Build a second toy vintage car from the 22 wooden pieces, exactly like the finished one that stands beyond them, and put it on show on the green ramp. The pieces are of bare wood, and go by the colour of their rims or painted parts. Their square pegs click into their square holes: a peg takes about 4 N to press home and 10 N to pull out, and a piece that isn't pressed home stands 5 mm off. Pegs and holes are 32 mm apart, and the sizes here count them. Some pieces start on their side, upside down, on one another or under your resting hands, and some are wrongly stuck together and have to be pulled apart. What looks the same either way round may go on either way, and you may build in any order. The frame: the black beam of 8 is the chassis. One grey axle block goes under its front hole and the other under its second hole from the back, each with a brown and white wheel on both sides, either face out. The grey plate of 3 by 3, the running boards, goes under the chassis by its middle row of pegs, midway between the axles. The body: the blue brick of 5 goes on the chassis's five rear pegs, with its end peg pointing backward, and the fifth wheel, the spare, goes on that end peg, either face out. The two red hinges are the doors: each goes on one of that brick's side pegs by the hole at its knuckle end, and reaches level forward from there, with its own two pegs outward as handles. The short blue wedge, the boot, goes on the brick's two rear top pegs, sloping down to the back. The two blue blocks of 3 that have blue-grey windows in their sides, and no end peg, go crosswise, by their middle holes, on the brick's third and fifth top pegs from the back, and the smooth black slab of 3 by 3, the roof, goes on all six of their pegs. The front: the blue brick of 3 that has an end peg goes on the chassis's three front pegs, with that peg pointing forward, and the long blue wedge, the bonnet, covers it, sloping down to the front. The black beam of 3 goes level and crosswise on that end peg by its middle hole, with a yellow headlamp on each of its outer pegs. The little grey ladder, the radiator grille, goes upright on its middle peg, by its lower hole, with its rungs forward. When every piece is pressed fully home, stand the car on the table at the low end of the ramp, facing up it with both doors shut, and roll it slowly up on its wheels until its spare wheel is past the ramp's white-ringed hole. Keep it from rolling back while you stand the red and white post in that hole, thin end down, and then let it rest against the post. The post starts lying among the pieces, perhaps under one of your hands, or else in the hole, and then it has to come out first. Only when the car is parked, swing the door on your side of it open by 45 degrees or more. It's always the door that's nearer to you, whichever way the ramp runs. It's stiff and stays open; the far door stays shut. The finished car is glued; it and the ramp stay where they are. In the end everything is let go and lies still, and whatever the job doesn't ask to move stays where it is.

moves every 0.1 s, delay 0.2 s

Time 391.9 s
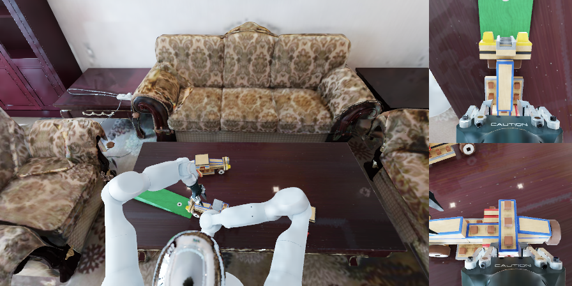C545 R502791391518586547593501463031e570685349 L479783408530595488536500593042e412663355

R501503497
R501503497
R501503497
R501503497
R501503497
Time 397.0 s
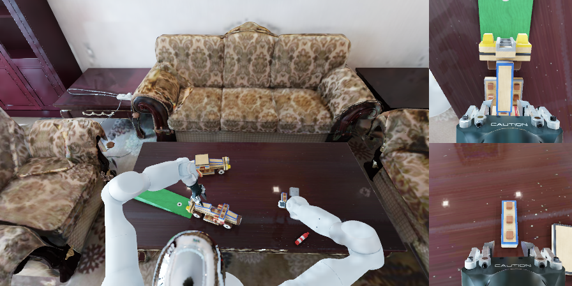C545 R599806416509587549598500480049e612683311 L479783408530595488536500593042e412663355

R502513506
R503509504
R503506503
R501506504
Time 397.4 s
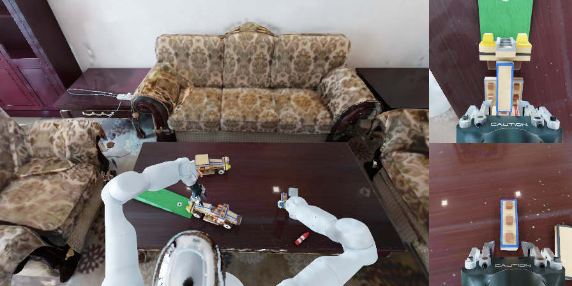C545 R599810418510587549598500480049e610686315 L479783408530595488536500593042e412663355

R500507504
R501506504
R501506504
R501505503
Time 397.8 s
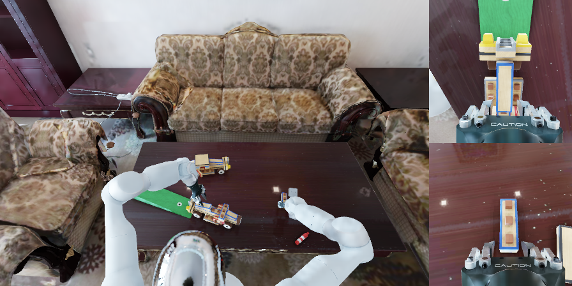C545 R600813419510587549598500480049e609687317 L479783408530595488536500593042e412663355

R500502502500499500460
R501500501500500500460
R501500500500500500462
R500500500500500500469
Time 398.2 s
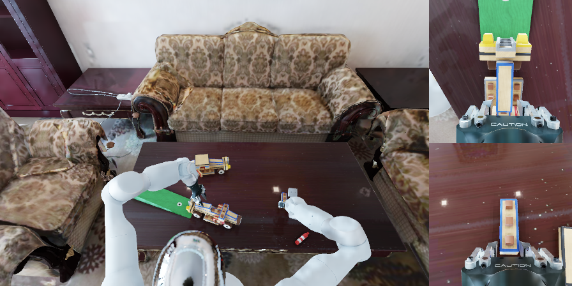C545 R600815420509587549598500481035e608688318 L479783408530595488536500593042e412663355

R500500500500500500469
R500500500500500500469
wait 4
R497487499 L491500500
R494475499 L482500501
R481457499500501500490 L472500502
